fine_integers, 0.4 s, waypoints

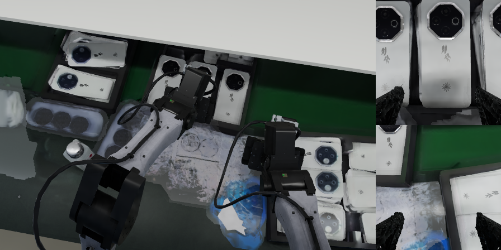R 395 -157 118, 56 -5 -83, -10 -100 0, 85. L 517 57 66, 54 -3 -84, -11 -99 -3, 86. Camera 102 3 951, 36 5 -93, 15 -99 0
39462,-15697,11752,29719,-1421,9174,8545,51677,5695,6586,-30044,1764,-8921,8558

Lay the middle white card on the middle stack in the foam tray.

39445,-15679,11736,29731,-1419,9164,8481,48431,5276,10404,-29893,1418,-10368,8542
